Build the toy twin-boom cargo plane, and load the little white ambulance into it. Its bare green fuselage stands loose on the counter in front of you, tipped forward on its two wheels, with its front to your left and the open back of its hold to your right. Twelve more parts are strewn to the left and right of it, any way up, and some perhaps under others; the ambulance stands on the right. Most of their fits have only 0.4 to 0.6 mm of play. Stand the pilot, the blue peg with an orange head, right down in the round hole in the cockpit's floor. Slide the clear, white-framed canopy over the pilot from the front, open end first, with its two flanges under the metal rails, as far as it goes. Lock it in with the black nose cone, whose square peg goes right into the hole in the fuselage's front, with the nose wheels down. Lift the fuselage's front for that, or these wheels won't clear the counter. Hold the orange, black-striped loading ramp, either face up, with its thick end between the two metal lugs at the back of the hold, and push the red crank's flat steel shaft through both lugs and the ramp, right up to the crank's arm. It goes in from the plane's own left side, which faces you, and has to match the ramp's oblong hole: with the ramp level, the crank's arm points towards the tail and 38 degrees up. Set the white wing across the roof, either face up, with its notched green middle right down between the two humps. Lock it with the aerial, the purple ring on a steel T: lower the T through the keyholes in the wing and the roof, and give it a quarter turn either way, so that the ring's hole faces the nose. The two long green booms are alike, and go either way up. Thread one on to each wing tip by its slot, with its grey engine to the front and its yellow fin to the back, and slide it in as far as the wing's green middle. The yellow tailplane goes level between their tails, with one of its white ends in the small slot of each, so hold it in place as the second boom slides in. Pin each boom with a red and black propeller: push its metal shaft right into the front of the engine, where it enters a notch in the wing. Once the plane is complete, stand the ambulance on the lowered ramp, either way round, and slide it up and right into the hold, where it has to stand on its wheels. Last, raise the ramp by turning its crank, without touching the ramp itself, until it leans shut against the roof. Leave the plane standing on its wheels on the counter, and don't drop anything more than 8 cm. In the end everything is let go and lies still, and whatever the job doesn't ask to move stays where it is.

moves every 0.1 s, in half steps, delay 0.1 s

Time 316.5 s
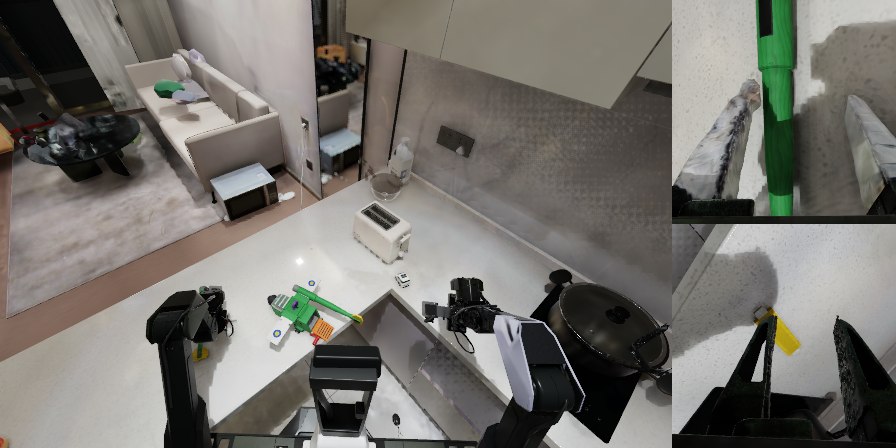C546 R589711359511585552515447584033 L383736375449566554585549520056

L497480518510500501500
L499480518510500501500
L499480518510500501500
L499478518510500501500
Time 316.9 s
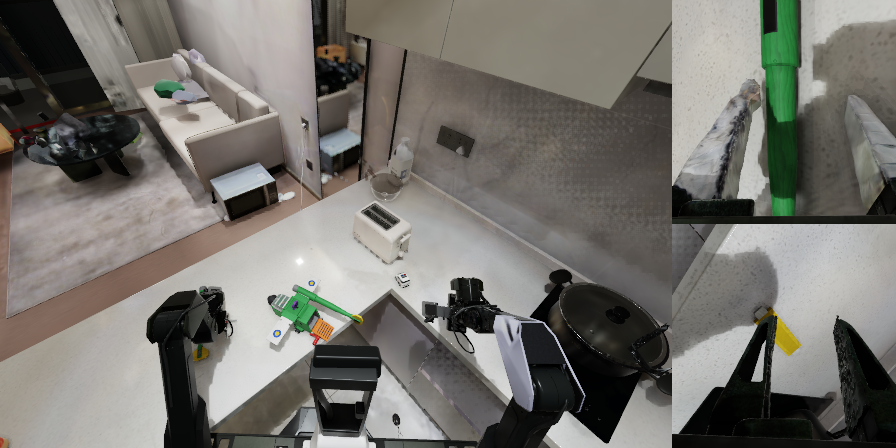C546 R589711359511585552515447584033 L382737375448566554584550521056

L499484514508500500500
L501488510
L500490508
L500492504
